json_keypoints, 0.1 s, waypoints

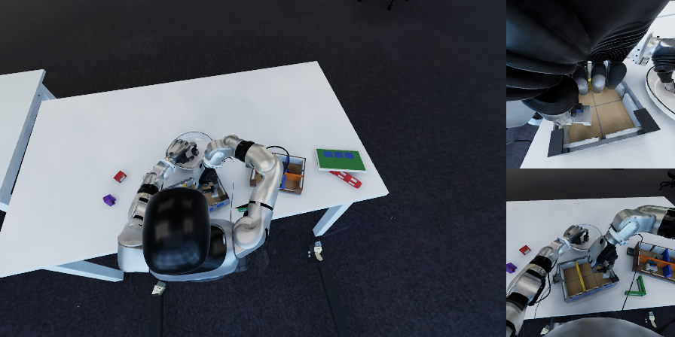R 220 -30 88, -22 -37 -90, 16 -92 34, 8, tips -9 -86 129, -10 -107 128, 0 -81 80, 14 -82 76, 29 -85 72. L 430 46 26, 35 -49 -80, 77 -34 54, 34, tips -7 69 135, -11 116 133, 0 80 79, 14 84 74, 31 84 74. Camera -142 -125 831, 50 -6 -87, -14 -99 0
{"right": {"points": [246.7, 14.4, 196.4, 218.1, -17.6, 83.5, 222.6, -43.4, 93.1], "thumb": [-9.0, -86.4, 129.3], "index": [-10.0, -106.6, 128.0], "middle": [-0.1, -80.7, 80.0], "ring": [14.2, -82.4, 76.0], "little": [29.1, -84.6, 72.3]}, "left": {"points": [388.8, 104.1, 122.1, 451.1, 36.7, 40.3, 409.3, 54.8, 11.3], "thumb": [-7.4, 69.4, 134.8], "index": [-10.5, 116.1, 132.6], "middle": [-0.5, 80.2, 79.5], "ring": [14.3, 83.6, 74.1], "little": [30.7, 84.0, 74.4]}}

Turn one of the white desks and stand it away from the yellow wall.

{"right": {"points": [246.3, 10.7, 187.7, 215.4, -19.2, 75.2, 218.5, -38.0, 81.2], "thumb": [-9.2, -85.5, 129.8], "index": [-10.1, -107.1, 128.3], "middle": [-0.1, -80.6, 80.1]}, "left": {"points": [389.1, 103.6, 119.6, 451.8, 35.7, 37.7, 406.2, 55.5, 7.1], "thumb": [-7.3, 70.0, 134.7], "index": [-10.4, 115.5, 132.5]}}
